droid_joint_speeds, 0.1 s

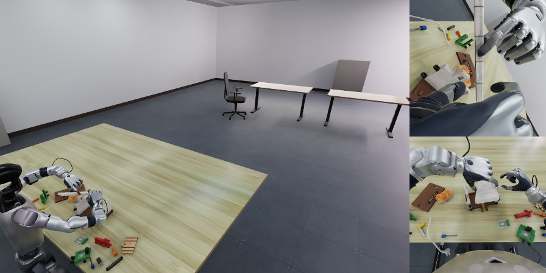R joints -46 -37 27 62 -40 -87 -39, 314 -73 231, -7 97 -23, 50 23 83, 29, tips -4 74 135, -2 117 133, -11 81 86, -26 81 86, -39 85 77. L joints -73 53 -57 12 18 -51 -17, 286 3 240, 1 -22 -97, 6 -97 22, 68, tips -5 56 137, -5 143 133, 12 82 88, 27 82 88, 40 86 79. Camera -206 -1270 1109, 76 50 -41, 55 -84 0

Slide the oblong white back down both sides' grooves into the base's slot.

[0.15, 0.15, 0.15, -0.39, 0.46, 0.38, 0.40, 0.70, 0.000, 0.000, 0.000, 0.000, 0.000, 0.000, 0.000, 0.000, 0.000, 0.000, 0.000, 0.000, 0.000, 0.000, 0.000, 0.00, 0.00, 0.00, 0.00, 0.00, 0.00, 0.00, 0.72, 0.000, 0.000, 0.000, 0.000, 0.000, 0.000, 0.000, 0.000, 0.000, 0.000, 0.000, 0.000, 0.000, 0.000, 0.000]
